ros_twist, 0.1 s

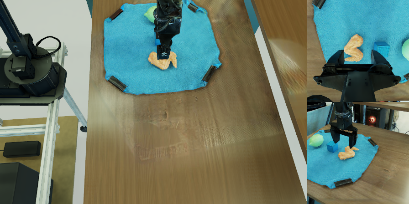R 306 34 58, 1 1 -100, -4 100 1, 55. Camera 285 -350 530, 0 45 -89, 100 -1 -1

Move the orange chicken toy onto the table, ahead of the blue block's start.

twist: {linear: {x: 0.008, y: -0.018, z: -0.012}, angular: {x: 0.00, y: 0.00, z: 0.00}}
gripper: {position: 0.056}
